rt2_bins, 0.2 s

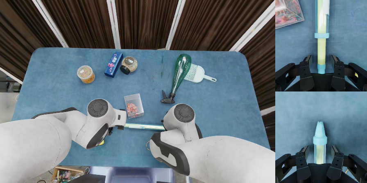R 383 -165 25, -1 0 -100, -100 -4 1, 52. L 375 128 24, 0 0 -100, -100 -4 0, 44. Camera 250 -14 865, 36 2 -93, 10 -100 1

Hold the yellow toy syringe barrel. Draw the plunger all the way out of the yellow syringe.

0 128 128 128 129 127 129 219 128 128 128 128 129 126 242
